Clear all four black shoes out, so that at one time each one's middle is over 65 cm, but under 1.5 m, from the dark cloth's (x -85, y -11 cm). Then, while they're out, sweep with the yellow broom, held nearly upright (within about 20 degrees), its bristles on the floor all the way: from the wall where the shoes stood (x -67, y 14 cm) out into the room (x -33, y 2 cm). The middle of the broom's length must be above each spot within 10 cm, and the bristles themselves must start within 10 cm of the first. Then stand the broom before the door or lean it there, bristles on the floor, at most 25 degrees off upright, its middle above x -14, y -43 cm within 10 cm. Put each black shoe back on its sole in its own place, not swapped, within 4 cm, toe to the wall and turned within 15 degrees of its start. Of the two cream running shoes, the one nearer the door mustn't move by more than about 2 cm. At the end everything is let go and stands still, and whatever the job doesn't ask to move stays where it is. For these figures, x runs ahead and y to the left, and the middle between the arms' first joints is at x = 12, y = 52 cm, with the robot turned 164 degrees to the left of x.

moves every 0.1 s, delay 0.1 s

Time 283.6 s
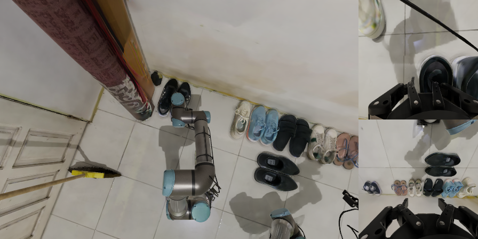C582 R716767195517587546405502531088 L507858318513599496406514531043

L499487500
L497475501
L494450502
L491429504
L507424493501505500534
L523426482501510500534
L547444466502516501534
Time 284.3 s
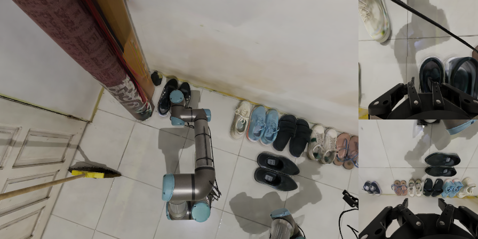C582 R716767195517587546405502531088 L506844318513599495406514532043

L567463454502521501534
L580479445502524501520
L588489440502526501500
L592494438503527501500
L593496437503527501500
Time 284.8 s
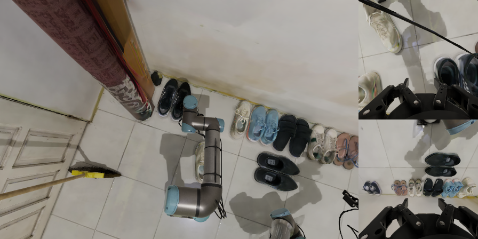C582 R716767195517587546405502531088 L525833304511599494415513551077

L594497436503527501500
L594498436503528501500
L594498436503528501500
L594499436503528501500
L593499436503528501500
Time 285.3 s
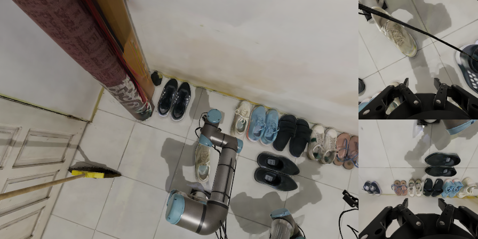C582 R716767195517587546405502531088 L553832286509599494432510573077

L593499436503527501500
L593499436502527501500
L594498436502527501500
L594498436502527501500
L594498435503528501500
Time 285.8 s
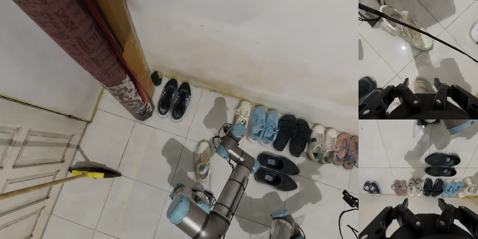C582 R716767195517587546405502531088 L581833267506600495455507589077

L594498435503528501500
L594498435503528501500
L594498435503528501500
L594499435503527501500
L595499436503527501500
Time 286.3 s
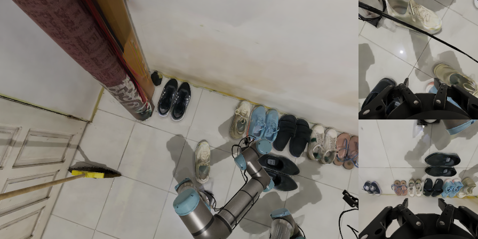C582 R716767195517587546405502531088 L609832247503600496483504598077

L595499435502527501500
L595499435502527501500
L595499435502528501500
L592503437502527501500
L589507439502526501500
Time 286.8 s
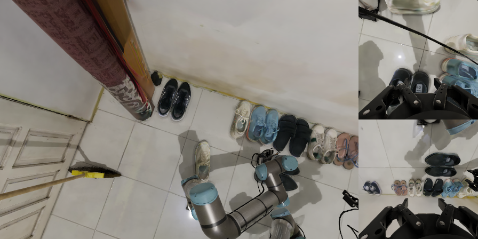C582 R716767195517587546405502531088 L637832229501600498511502599077

L571515451502521501500
L554522462502516501500
L535519476501510500500
L521514486501506500500
L511508492500503500500
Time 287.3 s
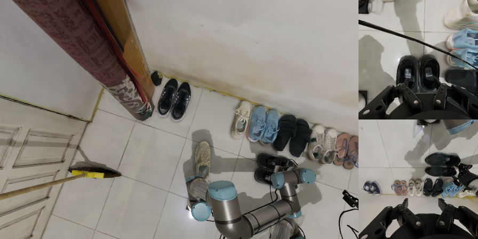C582 R716767195517587546405502531088 L657837215500600500531500595077

L506504496
L503501498
L502500498
L502499499
L501499499
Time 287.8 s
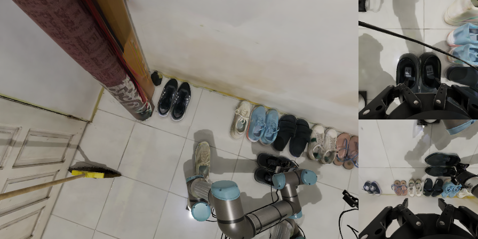C582 R716767195517587546405502531088 L659838214500600500532500595077

hold
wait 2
L499511500
L499522500500498500500
L499534500
L499544500
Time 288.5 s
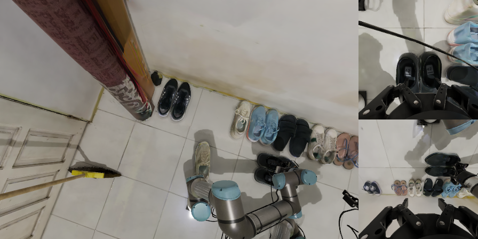C582 R716767195517587546405502531088 L659840214500600500532500595077

L499548500
L499551500
L499549500
L499546500
L499534500501500500460
